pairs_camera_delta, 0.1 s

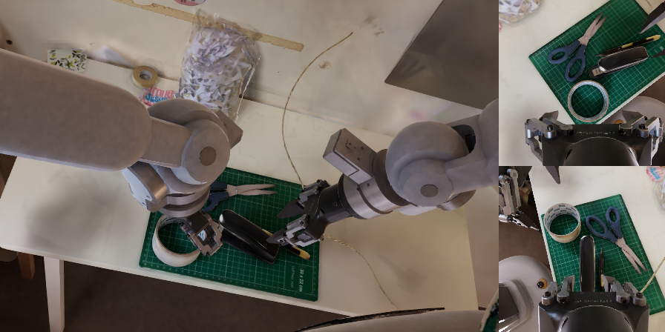R 43 96 872, -56 33 76, 36 -73 58, 46. L -104 90 832, -10 37 92, 72 67 -19, 102. Camera 846, 27 -52 -81

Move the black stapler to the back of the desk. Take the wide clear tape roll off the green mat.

R: position x=-9 y=+8 z=+14 rotation rx=-0.1 ry=+0.0 rz=+0.0 grip=-1 | L: position x=-3 y=+4 z=+13 rotation rx=+0.1 ry=+0.0 rz=+0.1
